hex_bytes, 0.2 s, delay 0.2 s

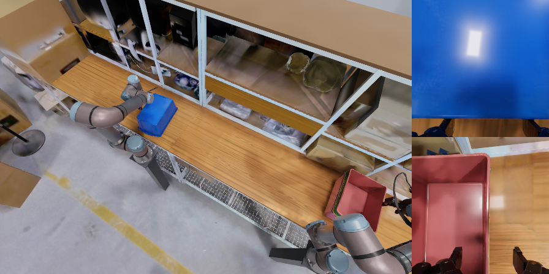R 1064 1212 197, -4 100 8, 82 8 -56, 68. L -520 1358 1050, 0 100 0, -39 0 -92, 88. Camera 1479, 0 88 48, 100 0 0

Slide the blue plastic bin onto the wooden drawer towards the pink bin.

80080080080080080036488C8028068037FE815000
